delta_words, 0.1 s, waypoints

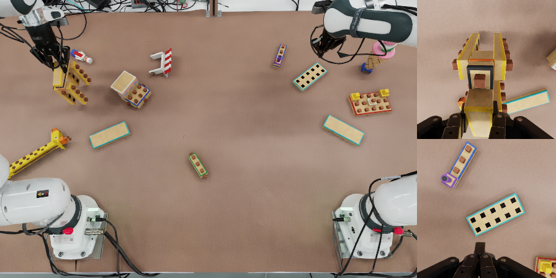R 422 844 664, -1 100 -2, 97 2 22, 1. L -579 843 602, 3 91 -42, 100 -3 0, 32. Camera 1038, -1 94 35, 100 1 0

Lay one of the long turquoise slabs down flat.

R left 2 up 8 near 3 tipaway 2 cw 1 close 1 L left 13 down 13 away 8 tipnear 1 tipleft 4 close 32
